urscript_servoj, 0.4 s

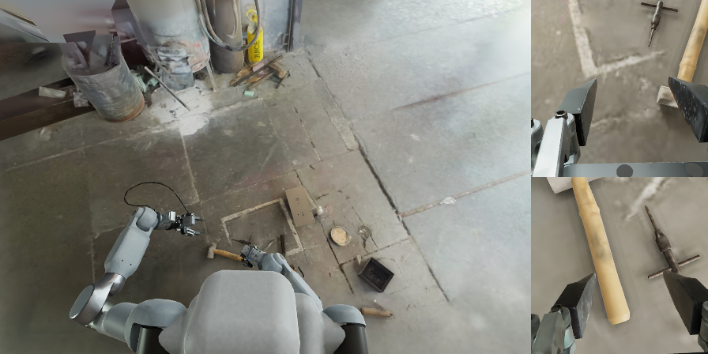R joints -72 78 -9 96 -23 -41 -28, 299 81 95, 30 46 -84, 87 -49 5, 59. L joints 54 -36 -5 -76 -6 -6 65, 409 290 184, 13 -61 -78, -99 -14 -6, 59. Camera 51 -34 1462, 44 2 -90, 2 -100 -1
servoj([-1.2514, 1.3549, -0.1557, 1.6697, -0.3958, -0.7233, -0.4802]) # right
rq_move(107) # right
servoj([0.9405, -0.6214, -0.0947, -1.3240, -0.1060, -0.1074, 1.1357]) # left
rq_move(107) # left

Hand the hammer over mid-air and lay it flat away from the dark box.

servoj([-1.1336, 1.4557, -0.2089, 1.5116, -0.5150, -0.7240, -0.6217]) # right
rq_move(108) # right
servoj([0.7684, -0.6741, -0.0016, -1.1664, -0.0160, -0.2496, 1.2991]) # left
rq_move(109) # left
